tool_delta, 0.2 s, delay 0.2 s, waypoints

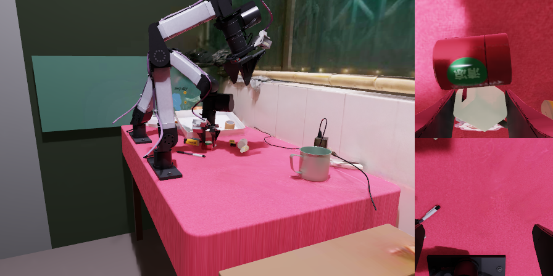R 117 57 1034, 42 89 17, 37 0 -93, 87. L 6 339 1226, -8 98 -18, -95 -2 30, 38. Camera 357, 0 25 97, 100 0 0

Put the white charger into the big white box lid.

R500500500500500500500 L512501441500500500462
